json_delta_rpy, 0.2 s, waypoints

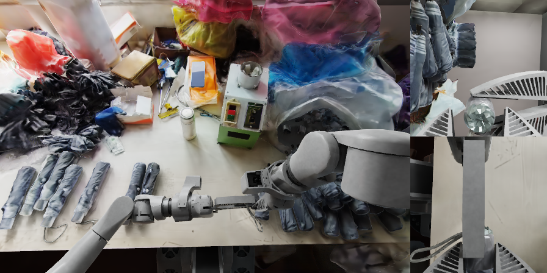R 347 -145 199, -3 14 -99, 100 2 -3, 35. L 341 -128 192, 3 -99 11, 2 11 99, 59. Camera 242 16 798, 48 -2 -88, -2 -100 1

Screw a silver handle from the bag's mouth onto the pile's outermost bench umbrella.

{"right": {"position": {"x": -0.1, "y": 3.1, "z": 0.7}, "rotation": {"roll": 0.4, "pitch": 0.0, "yaw": 0.3}, "grip": 0.00}, "left": {"position": {"x": 1.2, "y": -3.6, "z": 3.3}, "rotation": {"roll": -0.3, "pitch": -0.2, "yaw": 0.0}, "grip": 0.14}}
